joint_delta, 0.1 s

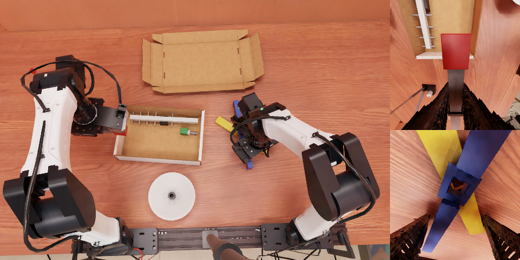R joints 20 104 57 -48 0 -11, 265 -157 14, -5 -3 -100, 53 -85 0, 90. L joints 10 99 84 -76 1 105, 307 300 153, -2 -1 -100, -99 11 2, 20. Camera 38 30 885, 33 0 -95, -3 -100 -1

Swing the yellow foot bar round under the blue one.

R495463479506498495501 L500500500500500500487
